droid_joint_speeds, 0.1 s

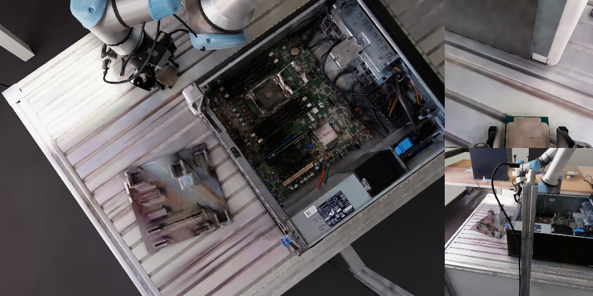R joints -26 -112 156 -114 -73 39, 128 -210 16, 38 16 -91, 38 -92 0, 58. Camera 417 -251 1092, -6 4 -100, 58 82 0

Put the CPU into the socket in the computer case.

[0.06, -0.12, -0.13, 0.27, -0.03, -0.09, 0.33]
